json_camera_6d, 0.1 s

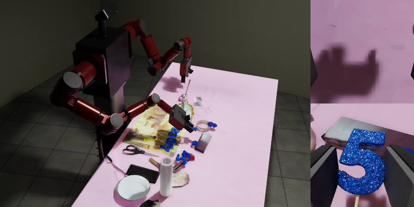R 205 141 1901, 75 61 25, -14 51 -85, 33. L 209 -180 2323, -1 83 56, -33 52 -78, 78. Camera 1276, 0 -83 -56
{"right": {"position": [0.205, 0.141, 1.901], "rotation": [0.646, -0.603, -0.468, -0.135, 0.514, -0.847], "gripper": 0.033}, "left": {"position": [0.209, -0.180, 2.323], "rotation": [0.943, 0.194, -0.269, -0.332, 0.524, -0.784], "gripper": 0.078}}

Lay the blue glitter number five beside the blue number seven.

{"right": {"position": [0.204, 0.138, 1.899], "rotation": [0.644, -0.603, -0.472, -0.134, 0.517, -0.845], "gripper": 0.025}, "left": {"position": [0.209, -0.180, 2.323], "rotation": [0.943, 0.194, -0.269, -0.332, 0.524, -0.784], "gripper": 0.078}}
